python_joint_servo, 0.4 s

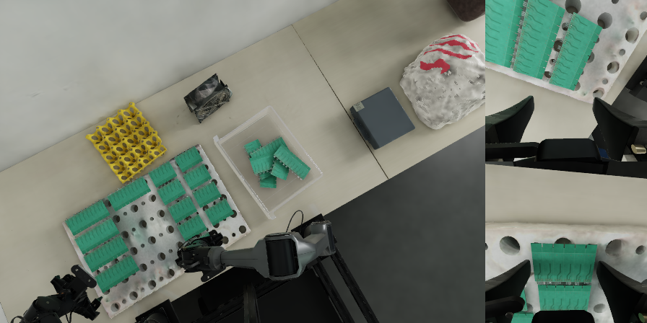R joints 69 115 -76 -3 53 -113, 152 52 51, 5 0 -100, -4 100 0, 92. L joints 30 84 -49 -1 61 97, 203 407 128, -1 -1 -100, -92 -38 1, 82. Camera 194 -121 1111, 13 -8 -99, -48 -88 0
right.servo_j([1.196, 2.009, -1.323, -0.050, 0.925, -1.967])
right.gripper.move(0.092)
left.servo_j([0.516, 1.460, -0.852, -0.009, 1.068, 1.697])
left.gripper.move(0.082)

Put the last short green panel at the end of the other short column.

right.servo_j([1.125, 1.912, -1.290, -0.031, 0.983, -1.919])
